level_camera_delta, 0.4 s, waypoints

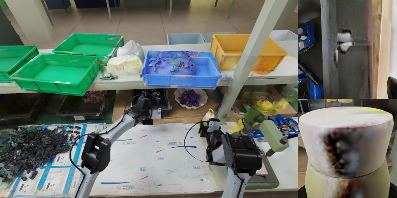R 334 787 564, 9 12 99, 100 1 -9, 67. L -8 773 637, 35 67 65, 6 68 -74, 85. Camera 890, -2 71 70, 100 3 0

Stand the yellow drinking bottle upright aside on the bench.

R505498503500502499459 L500500500500500500499
